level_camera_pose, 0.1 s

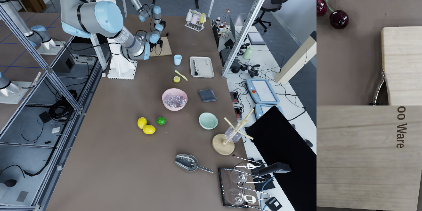R -105 979 1407, -36 93 9, 6 12 -99, 0. L -13 982 1719, 0 100 -1, 10 -1 -100, 6. Camera 1002, 0 82 58, 100 0 0
R474745602464593509506512401000 L497746680500600499510499400006

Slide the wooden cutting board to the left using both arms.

R473744602464593510506513401000 L497746680500600499511499401021
